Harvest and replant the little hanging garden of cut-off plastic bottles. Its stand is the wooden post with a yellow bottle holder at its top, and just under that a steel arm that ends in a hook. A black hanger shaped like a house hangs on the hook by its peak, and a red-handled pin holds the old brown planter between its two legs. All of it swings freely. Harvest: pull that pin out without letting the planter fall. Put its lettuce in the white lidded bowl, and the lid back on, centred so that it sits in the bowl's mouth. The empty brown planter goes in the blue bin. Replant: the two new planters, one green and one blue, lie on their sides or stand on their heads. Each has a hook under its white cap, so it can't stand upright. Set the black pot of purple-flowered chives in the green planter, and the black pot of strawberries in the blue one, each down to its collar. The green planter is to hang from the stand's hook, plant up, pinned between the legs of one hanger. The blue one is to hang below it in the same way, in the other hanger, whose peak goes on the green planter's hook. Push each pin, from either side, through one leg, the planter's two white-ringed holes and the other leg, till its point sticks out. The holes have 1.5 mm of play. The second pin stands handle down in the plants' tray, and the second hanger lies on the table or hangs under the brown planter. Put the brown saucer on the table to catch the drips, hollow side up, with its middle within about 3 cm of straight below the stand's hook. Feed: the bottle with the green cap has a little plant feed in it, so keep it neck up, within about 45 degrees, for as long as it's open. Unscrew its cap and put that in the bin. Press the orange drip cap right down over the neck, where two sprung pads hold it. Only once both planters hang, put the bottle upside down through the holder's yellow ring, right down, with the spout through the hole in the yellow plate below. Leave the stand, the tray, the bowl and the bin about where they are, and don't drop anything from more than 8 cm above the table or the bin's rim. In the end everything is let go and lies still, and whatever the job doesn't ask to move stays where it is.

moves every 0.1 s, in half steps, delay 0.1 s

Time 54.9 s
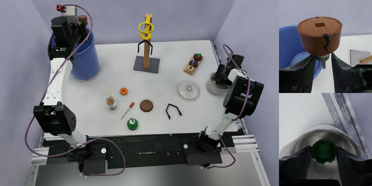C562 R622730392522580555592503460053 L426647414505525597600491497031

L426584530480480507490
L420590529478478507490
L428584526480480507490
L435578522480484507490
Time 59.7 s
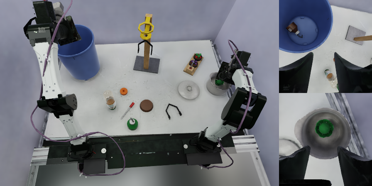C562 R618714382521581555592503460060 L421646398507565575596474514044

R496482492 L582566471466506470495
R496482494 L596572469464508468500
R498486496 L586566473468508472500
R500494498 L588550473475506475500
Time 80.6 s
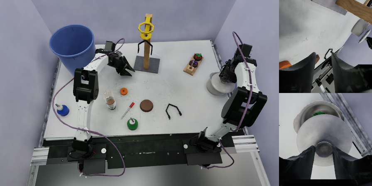C562 R617707379528586542582502443038 L484722403571570513563430535032

hold
hold
hold
hold
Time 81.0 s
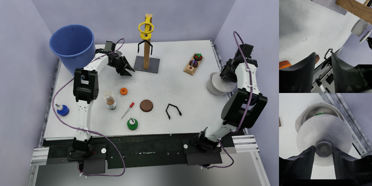C562 R618706379528585545583502444038 L484722403571570513563430535032

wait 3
R505506516
R512510533498498500490
R515514547
R519512555500496500490
R515504545
R510496535
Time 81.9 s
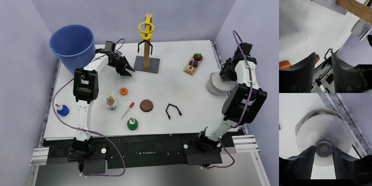C562 R619708383527586543583502444038 L484722403571570513563430535032

R506492526
R507496522
R505504520
R505512518
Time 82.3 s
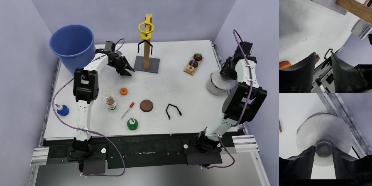C562 R620708385527586544583502445038 L484722403571570513563430535032

R503516516
R503520514
R501526510
R500534506
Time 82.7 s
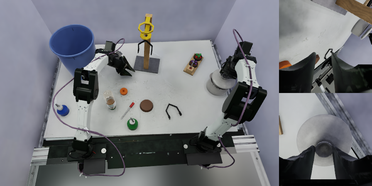C562 R620708387528584546584503445038 L484722403571570513563430535032

R498536504
R498530504
R500524506
R500518506
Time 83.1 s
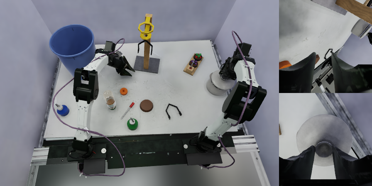C562 R620710386527585546584503445038 L484722403571570513563430535032

R500518506
R498518504
R498520502
R498516502
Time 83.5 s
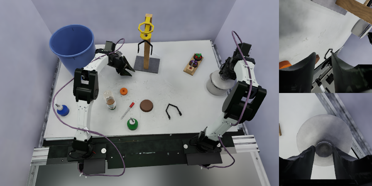C562 R621711387527585546584503445038 L484722403571570513563430535032

R498510502
hold
hold
hold
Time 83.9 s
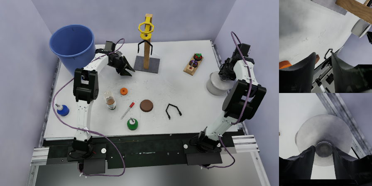C562 R621713387527585544584502445038 L484722403571570513563430535032

R498498500500498500523
R498498500500498500523
R498498500500498500522
hold
hold
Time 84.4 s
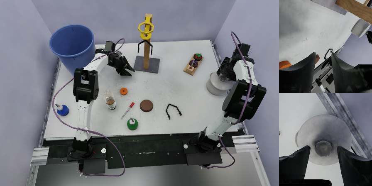C562 R621713387526585545584502446060 L484722403571570513563430535032

hold
R494456494504500498500
R489416487508500496500
R483396477508500496500
R480378473510500495500
R481398475510502497500
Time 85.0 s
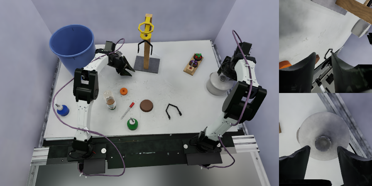C562 R620707385527585545584502446060 L484722403571570513563430535032

R481432475
R459474474494494500500
R437498472488486501500
R416506471488480499507
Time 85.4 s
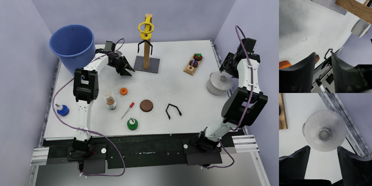C562 R617699384526584548585503448060 L484722403571570513563430535032

R408512465486478499507
R410514459484478499505
R442504467488486497500
R446508465488486495505
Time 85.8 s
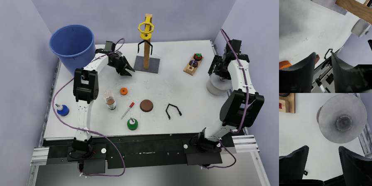C562 R602702381518587545592501460067 L484722403571570513563430535032

R440510462486484495505
R426514460484480495500
R440506466488484495500
R442508465488484495500
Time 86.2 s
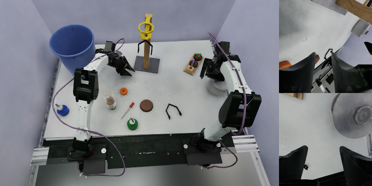C562 R589706378513590541596499473071 L484722403571570513563430535032

R442510463488486495500
R432514458486482495500
R444508465488486497500
R444510463488488497508
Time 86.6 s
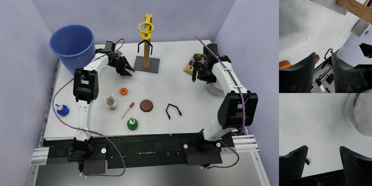C562 R581709375509592538599497483071 L484722403571570513563430535032

R444510463486488497508
R428518460484484497506
R444514465486490497500
R444520465484490497505
